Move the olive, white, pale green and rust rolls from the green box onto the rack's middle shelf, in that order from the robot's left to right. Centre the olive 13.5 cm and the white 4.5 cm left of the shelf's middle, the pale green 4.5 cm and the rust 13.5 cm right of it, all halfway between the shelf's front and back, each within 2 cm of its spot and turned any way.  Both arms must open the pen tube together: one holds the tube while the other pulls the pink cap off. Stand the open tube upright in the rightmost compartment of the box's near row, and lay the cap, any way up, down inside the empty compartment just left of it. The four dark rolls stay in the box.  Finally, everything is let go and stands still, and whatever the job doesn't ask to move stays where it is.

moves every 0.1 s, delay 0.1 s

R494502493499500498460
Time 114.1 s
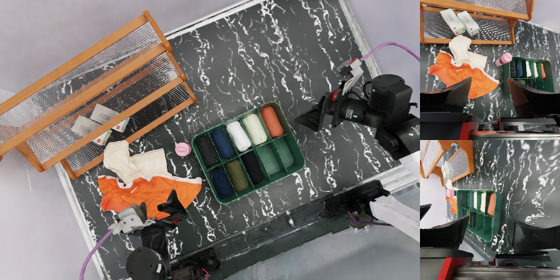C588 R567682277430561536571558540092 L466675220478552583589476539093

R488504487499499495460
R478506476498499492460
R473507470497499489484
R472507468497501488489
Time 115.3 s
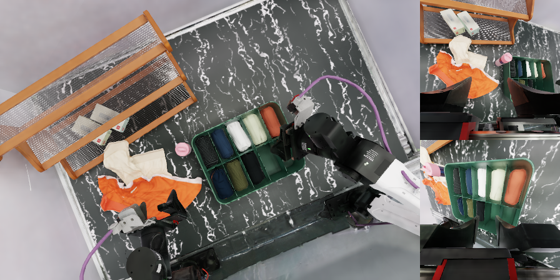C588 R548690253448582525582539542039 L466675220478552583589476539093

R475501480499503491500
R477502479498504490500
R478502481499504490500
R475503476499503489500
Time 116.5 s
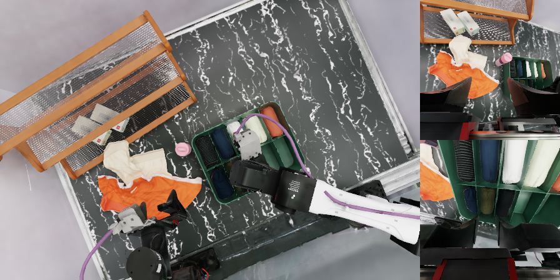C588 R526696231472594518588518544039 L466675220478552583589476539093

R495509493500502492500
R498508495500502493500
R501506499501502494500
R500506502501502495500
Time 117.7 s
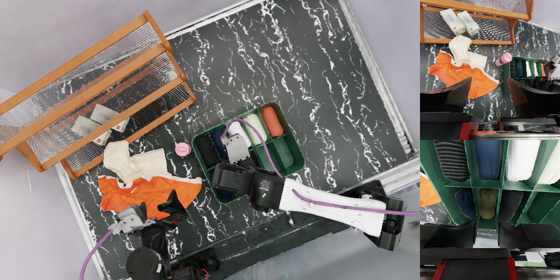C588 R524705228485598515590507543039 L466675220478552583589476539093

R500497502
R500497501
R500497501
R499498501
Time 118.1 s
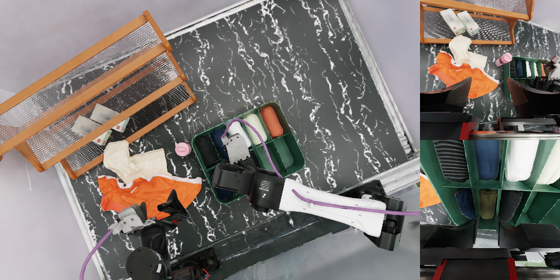C588 R524705228486598516590506542039 L466675220478552583589476539093

R500499501
hold
hold
hold
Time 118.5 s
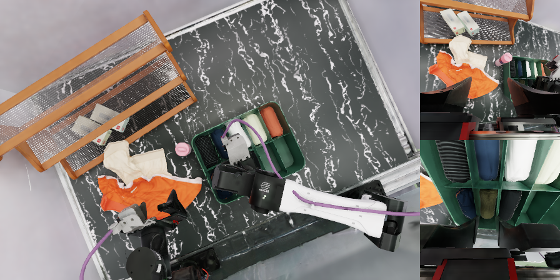C588 R524704229486597517591506542039 L466675220478552583589476539093

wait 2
R498503500499501499500
R496505500
R496505499499501498500
R497503499
R498500499
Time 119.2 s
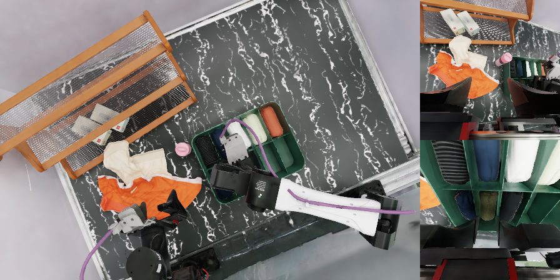C588 R524706229488598517591504541039 L466675220478552583589476539093

R499498499
R499497499
R499498499
R499498499
R499498499
R499498499
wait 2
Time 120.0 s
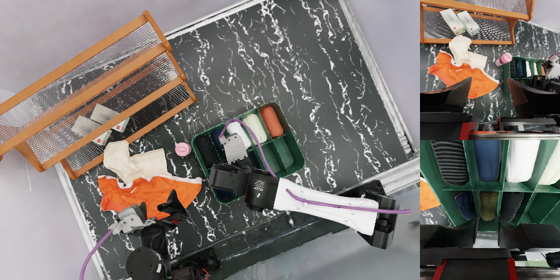C588 R523706229488598517591504541039 L466675220478552583589476539093

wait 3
R500504500
R500508500499500499500
R500515500498500497500
R500521500498500495500
R500527500498500494500
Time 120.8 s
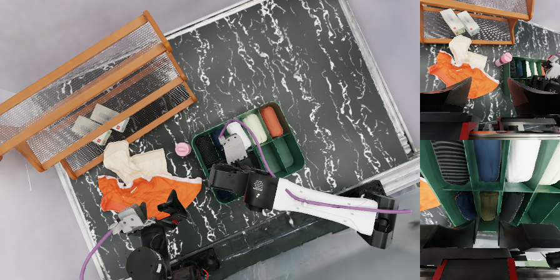C588 R523707229489598516591503541039 L466675220478552583589476539093

R500527500498500494500
R499523500498500495500
R498520500498500496500
R499519500498500496495
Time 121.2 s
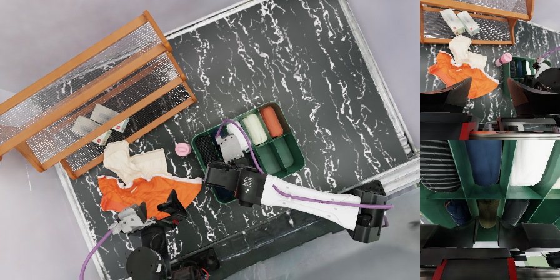C588 R524714229496599515591498541039 L466675220478552583589476539093

R500519500498500497495
R500517500499500498493
R499515500499500498494
R499514500499500498493
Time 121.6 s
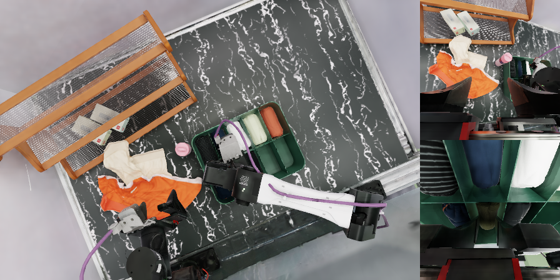C588 R524715229498599515591496541035 L466675220478552583589476539093

R499513500499500499494
R500512500499500499492
R500510500499500500493
R500503500499500501490 L504500502501502502484
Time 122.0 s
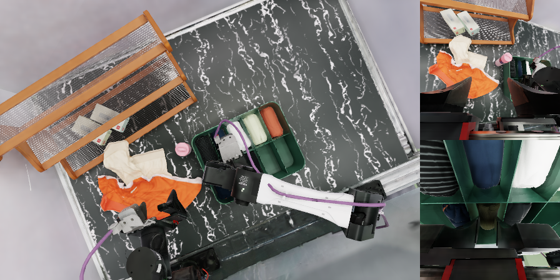C588 R523715229498599514591496541032 L466675220478552583589476539093

R500497500500500503504 L508500503502503504484
R500484500501500507500 L517501507505507509488
R500470500501500510500 L523500510509510513500
R500457500502500513500 L526496513512511517500
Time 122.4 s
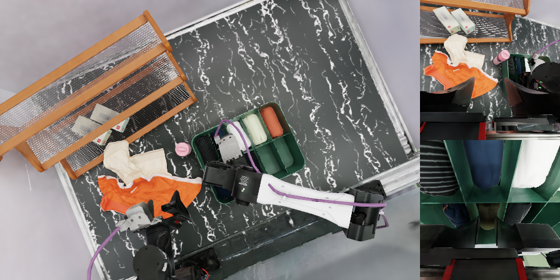C588 R524715229497599515591497541032 L470677220482551584592477533077

R500446500503500515500 L525492516515511520500
R500440500503500517500 L523489518516511521500
R502439500503500517500 L522488519517510521500
R503455500502500513500 L511486516514506516500
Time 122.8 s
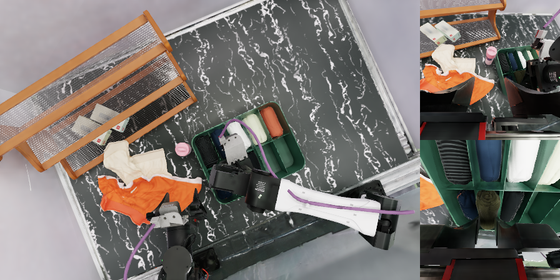C588 R523702229485597517591507541032 L482679223491542590598489515077

R503458504502502512500 L509484515514504515500
R502458509501505513500 L508484514514504514500
R501455511501507514500 L511488513513505514500
R498453523500513516500 L517491513512507515500
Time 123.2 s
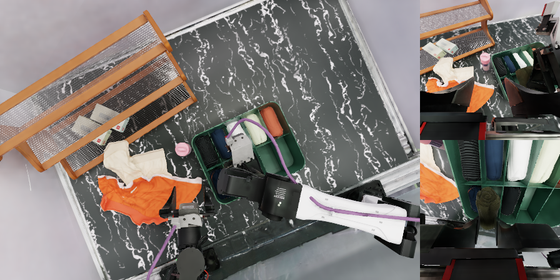C588 R522693229476595520590515540032 L488678226495531595600501505077

R495454535500519516500 L519491515513508516500
R495463531499517513500 L513490512512505512500
R494468533498519512500 L513489512512506512500
R494472534498520511500 L515487512513506513500
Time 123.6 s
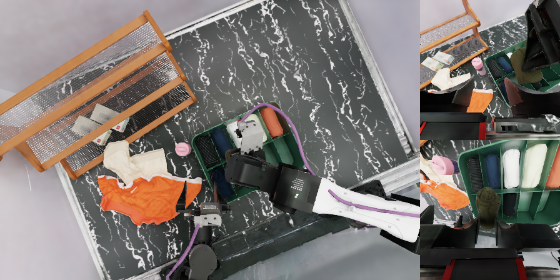C588 R521684237469592524593525526032 L495680229502525597599513495077

R492472540497524511500 L520488514514508514500
R491475547497527511500 L525491514514510515500
R492481547496527509500 L523489516514509515500
R494484543496526508500 L522486518515509514500
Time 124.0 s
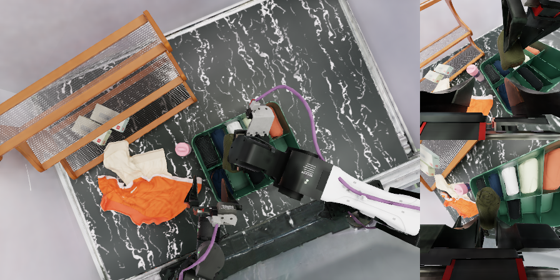C588 R517676250465589530593536502032 L503681232511518598595528485077

R496486534497520507500 L522484523515508513500
R499487526498516506500 L521485527514508511500
R502490516500510504500 L519485534512506508500
R502491511501506502500 L517481537511505504500
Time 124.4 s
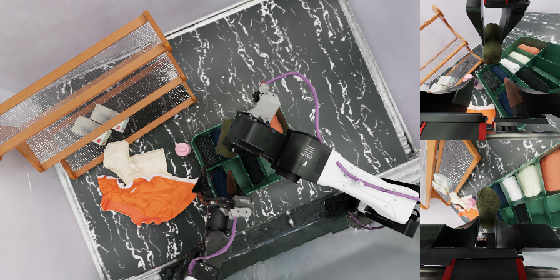C588 R515674257466588532590540485032 L508684239515515598589540480077

R502493508501504501500 L513472531512504501500
R502493508502503501500 L511464531513503498500
R502494508502502501500 L507465529512502498500
R503494507502502501500 L506471529510501498500
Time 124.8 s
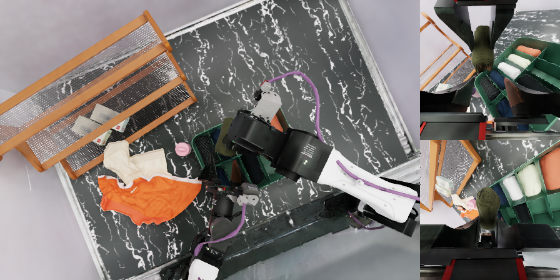C588 R515674257467588533590540483032 L512683247518512598588542478077

R502494507 L505476525508501499500
R502494506 L504477521508501499500
R501495504 L504476519508501499500
R500497501 L503476518508501499500
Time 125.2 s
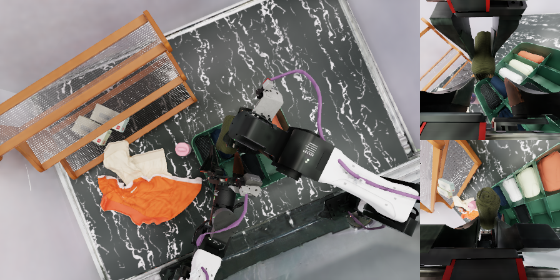C588 R516673259467588534590541483032 L513683251519511598588543478077

R500497499 L503478517507501499500
R500497499 L503478517507500499500
R500498499 L503479517507500499500
R500498499 L502479514507500499500
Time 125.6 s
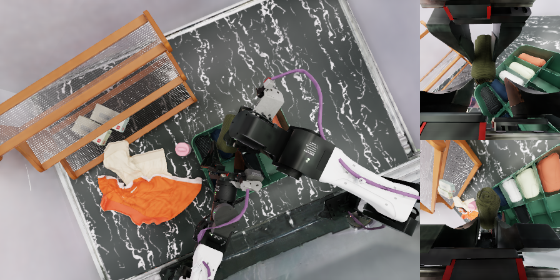C588 R516673259467588534590541482032 L514683255519511598588543478077

R500498499 L501479511506500499500
R500498499 L500479509506500499500
R500498499 L500479508506500499500
R500498499 L499480508506500499500
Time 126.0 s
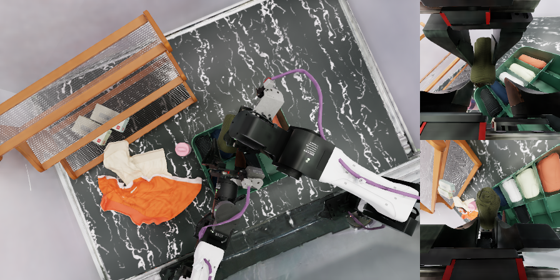C588 R516673259467588534590541482032 L514682255519510598588543478077

R500498499 L499481507506500499500
R500498499 L500483506506500499500
R500498499 L501488504504501499500
R500498499 L501494502
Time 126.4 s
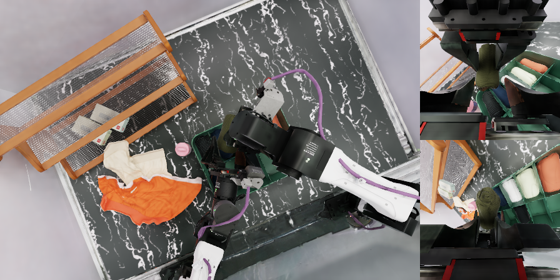C588 R516673259467588534590541482032 L514678257519506598588543481077

R500498499 L501498501
R500498499
hold
hold
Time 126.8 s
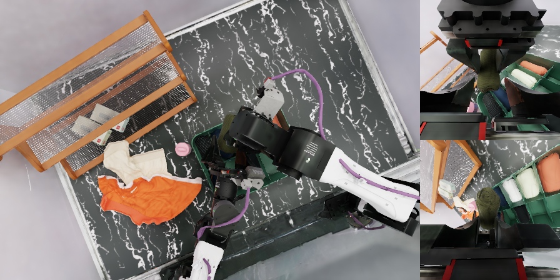C588 R516673259467588534590541482032 L514677257520505598588543480077

hold
hold
hold
hold
L500501500500500500460
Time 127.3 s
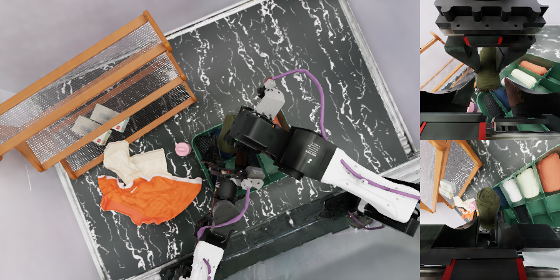C588 R516672259466588535589541483032 L514677257520505598588543480077

L500501500500500500460
L500501500500500500465
L501501500500500500490
L501501500500500500493
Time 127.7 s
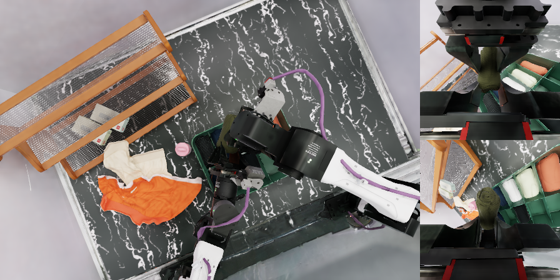C588 R516672259467588535590541483032 L514677258519505598588543481035

hold
R499500500500500501521
R499500500500500501521
R503496500500500501517 L500501500500500500506
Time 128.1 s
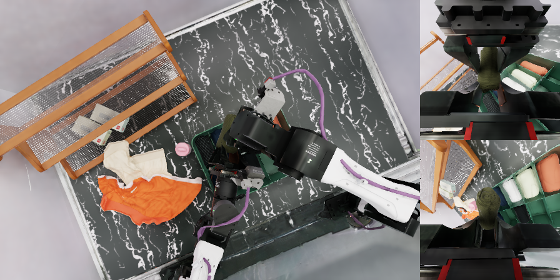C588 R516672260466587535589542483051 L514678258519505598588543480034

R510492500
R515492500499498498500 L496498499
R520493501499496496500 L493498498500498499500
R520501501499494494485 L487497497500497498500
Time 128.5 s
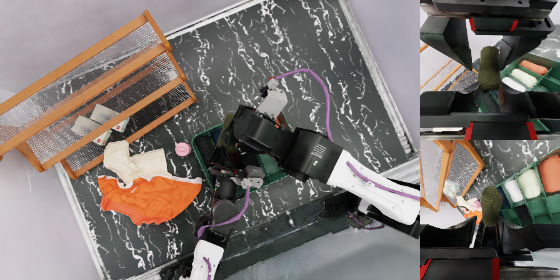C588 R516669260464586536588544483052 L514678258519505598588543480034

R518508500499492492485 L482497496500496498500
R514513499499490491489 L468496492500493496500
R512516497498490491500 L458496488500491494500
R511517498498491491500 L454498485499490493500
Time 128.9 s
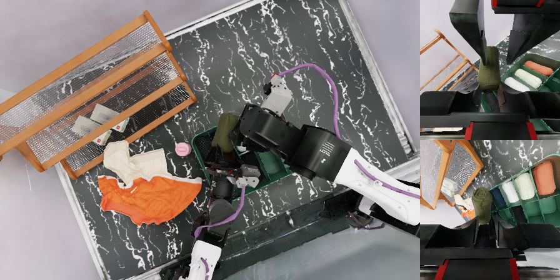C588 R519668260464586535590542490037 L507676258514504599590542486034

R511520499498492491500 L453500484499490492500
R510521499498492490500 L455504484498491492500
R509523499498491490500 L454508483497491492500
R508519500498493492500 L467510486496493493500
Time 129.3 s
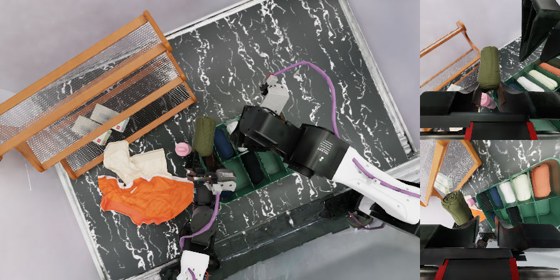C588 R520670260465588533592539496037 L492673255502500600593536498034

R507522500498493492500 L468510486496494493500
R507524501498493491500 L467510485496494493500
R506524501498492491500 L458511484496492492500
R505523502499492492500 L454509482497490491500
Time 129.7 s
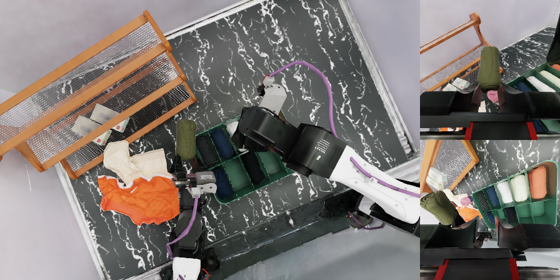C588 R521672259466589532594535501037 L480672253493500600595532506034

R505526502499491491500 L456509483497491491500
R504528503498492491500 L462511484496493491500
R503527503498491491500 L462512484496493491500
R503528503498491491500 L462512484496493490500
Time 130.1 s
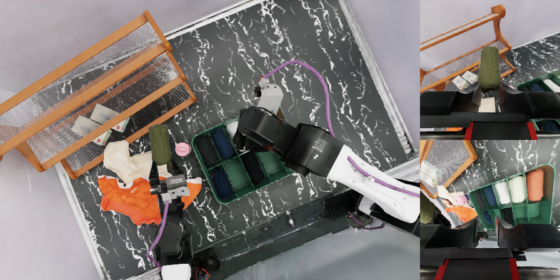C588 R522674259467589530594532507037 L466671250482501598595526517033

R503530503498491490500 L465510485497493491500
R503531503498491490500 L464508485498493491500
R503531503498491490500 L464505486498493491500
R503531502498492490500 L465502487499493491500
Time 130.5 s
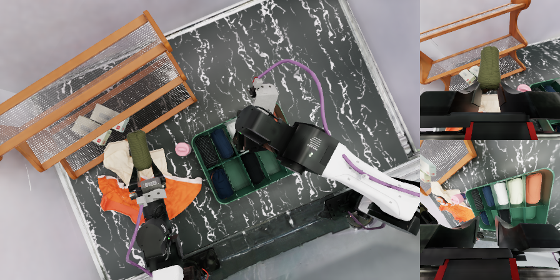C588 R522677259469590529595528514037 L453673246473504596595520526033

R504531502498492490500 L463499488500492491500
R504531502498491490500 L462494490501492491500
R504531502498491490500 L461493491501492491500
R504531502498491490500 L459496492500492491500
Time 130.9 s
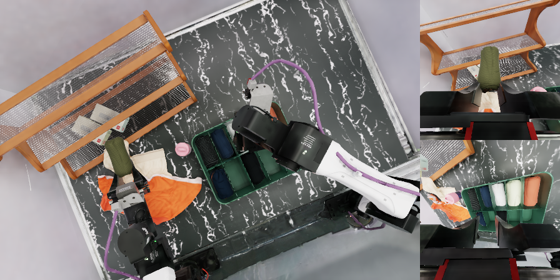C588 R523680259471591528595524521037 L439671242463505593592514536033

R503531501498491491500 L459500492500492490500
R504531501498491491500 L458502492499492490500
R503528501497493492500 L470502494500494492500
R503528501497493491500 L470501499500495493500
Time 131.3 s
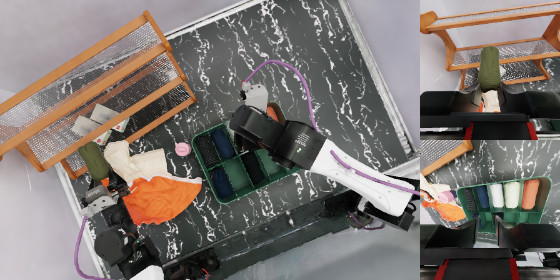C588 R523683259472592527594521526037 L427671240455508589589509544033

R503529500497493491500 L468501504500495493500
R503529500498492490500 L462501506500494493500
R504532500498491490500 L459502511501494493500
R504535500498490489500 L462503517501495493500
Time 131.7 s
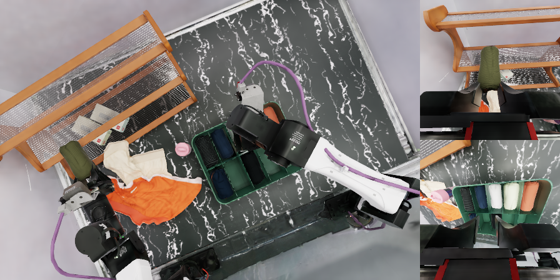C588 R523687260474593526593517531037 L415672242449511585586505551033

R504534500497491489500 L473503516501497495500
R504537499497492489500 L475502521501498496500
R504538499496492488500 L477502522501498497500
R504535498496493489500 L478499522502498498500
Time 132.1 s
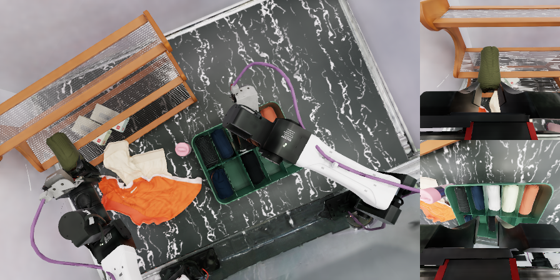C588 R524691260477594524592513536037 L407674248448513585585502552033

R504534498496495490500 L481501520
R504529498496496491500 L485500517
R504525498497497492500 L486496517
R505525498497497492500 L488494515
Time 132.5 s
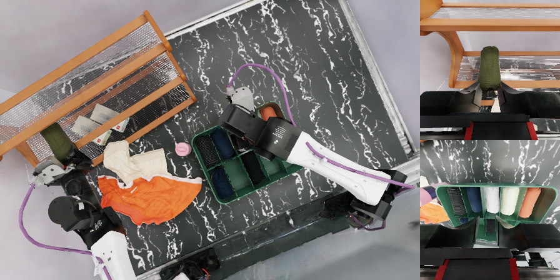C588 R524696260481596522592510539037 L401676255448514584585501552033

R504525498497497492500 L490495512
R505524499497498493500 L492495508
R505524499497498493500 L493496508
R505524498497498493500 L494496508
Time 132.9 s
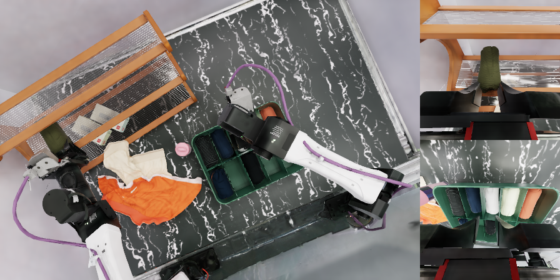C588 R524698260481596522591509539037 L399676258448514584585501552033

R505524498496498492500 L493496508
R506526498496498492500 L493496509
R506525498496498492500 L494496507
R506521497497498492500 L495496504
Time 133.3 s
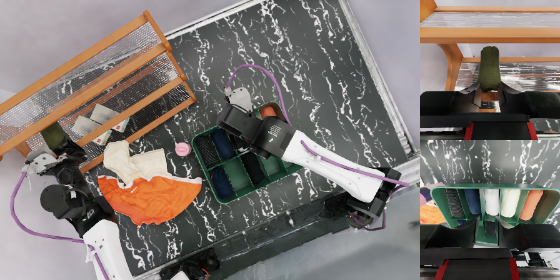C588 R524699260482596521592508539037 L397676261449514585586501552033

R505519497497498493500 L497496502
R506519497497498493500 L498495501
R506519498497498493500 L498495501
R506518498497498493500 L497495501
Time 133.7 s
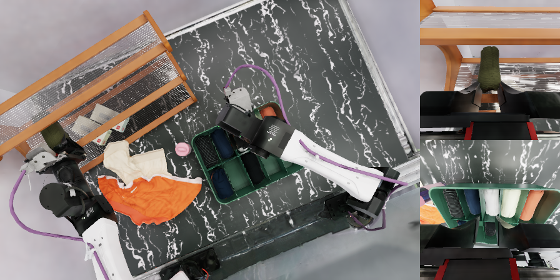C588 R524700260483596521592508539037 L397677261448514585585501552033

R506516498497498494500 L498496500
R505509498498499495500 L498498500
R503501498
R501496499
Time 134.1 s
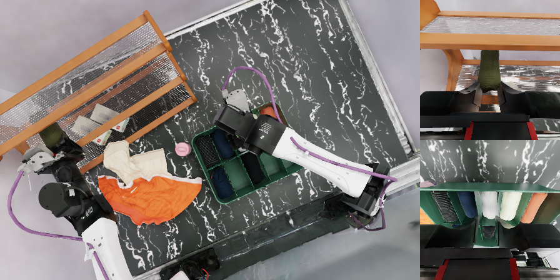C588 R525705260489598518591503541037 L396675261447512584584500554033

R499496501
R498496501
R499498501
hold
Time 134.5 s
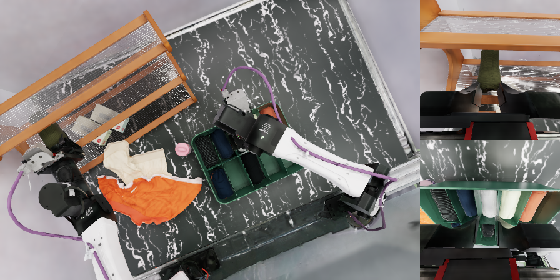C588 R525705260489598518591503541037 L396675261447513584584500554033

hold
R500504502500500500500 L502504501
R500508503499500499500 L503508501
R500517503498500497500 L504511502
R500525502497500495500 L504513501
R500532500496500494500 L503511499
